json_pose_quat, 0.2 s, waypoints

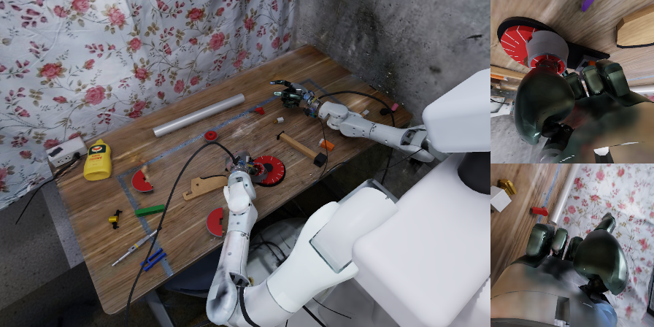R 677 -208 153, 58 76 27, -81 51 31, 95, tips 31 -106 245, 32 -223 245, 37 -138 147, 59 -137 142, 72 -143 123. L 470 51 47, -3 -46 -89, 100 -7 0, 11, tips -29 160 227, -29 182 226, -9 153 138, 12 156 132, 27 165 118. Camera -57 482 1002, 47 -35 -81, -59 -80 0
{"right": {"position": [0.677, -0.208, 0.153], "rotation": [0.648, -0.175, 0.577, 0.466], "gripper": 0.095, "thumb": [0.031, -0.106, 0.245], "index": [0.032, -0.223, 0.245], "middle": [0.037, -0.138, 0.147], "ring": [0.059, -0.137, 0.142], "little": [0.072, -0.143, 0.123]}, "left": {"position": [0.470, 0.051, 0.047], "rotation": [0.162, 0.709, 0.664, -0.175], "gripper": 0.011, "thumb": [-0.029, 0.160, 0.227], "index": [-0.029, 0.182, 0.226], "middle": [-0.009, 0.153, 0.138], "ring": [0.012, 0.156, 0.132], "little": [0.027, 0.165, 0.118]}}

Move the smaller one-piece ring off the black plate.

{"left": {"position": [0.470, 0.051, 0.060], "rotation": [0.162, 0.708, 0.664, -0.175], "gripper": 0.000}}
